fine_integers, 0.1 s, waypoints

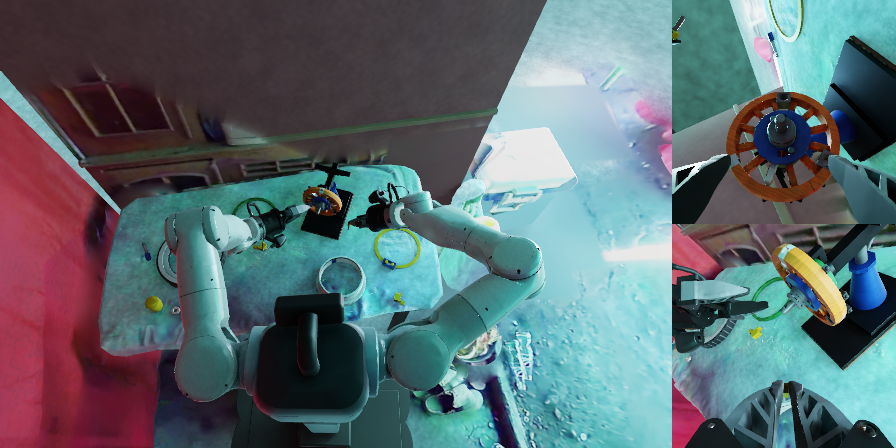R 459 -122 229, 29 70 -66, 50 -70 -51, 7. L 542 38 191, 50 -80 -33, 19 47 -86, 77. Camera -169 -33 1320, 50 -3 -86, -5 -100 0
45895,-12217,22946,-23165,-5000,-6137,697,54161,3798,19119,-1552,21859,-13734,7664

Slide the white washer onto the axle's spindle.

45973,-12130,23038,-23200,-4965,-6285,0,54262,3975,19360,-1391,21895,-13685,7743
